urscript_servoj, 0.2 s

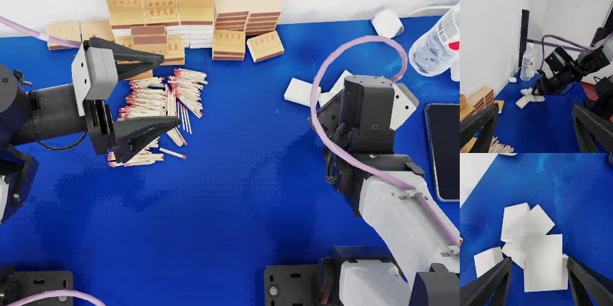R joints -1 67 16 -5 12 43, 249 -270 38, 53 -21 -82, -67 -70 -25, 58. L joints -16 76 15 61 62 -10, 230 10 215, 22 -98 -1, -96 -22 18, 80. Camera -2 0 852, 24 -10 -97, -3 -99 10
servoj([-0.0240, 1.1780, 0.2779, -0.0882, 0.2076, 0.7479]) # right
rq_move(91) # right
servoj([-0.2773, 1.3318, 0.2577, 1.0582, 1.0739, -0.1690]) # left
rq_move(28) # left

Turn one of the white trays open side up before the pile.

servoj([-0.0360, 1.1791, 0.2807, -0.0860, 0.2072, 0.7313]) # right
rq_move(106) # right
servoj([-0.2773, 1.3318, 0.2577, 1.0569, 1.0739, -0.1690]) # left
